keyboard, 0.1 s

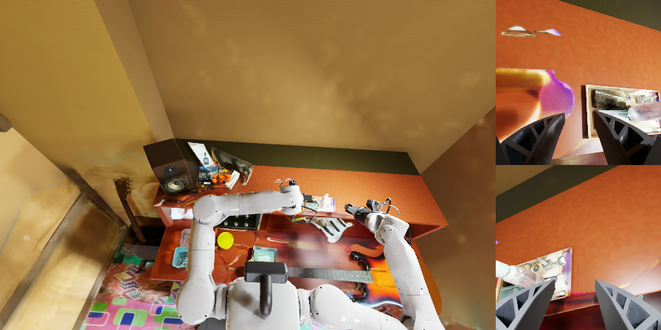R 499 906 472, -11 68 72, 91 37 -21, 40. L 261 908 530, 34 80 49, 94 -34 -9, 39. Camera 1251, 1 78 63, 100 -2 0

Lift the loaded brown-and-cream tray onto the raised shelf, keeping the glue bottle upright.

-
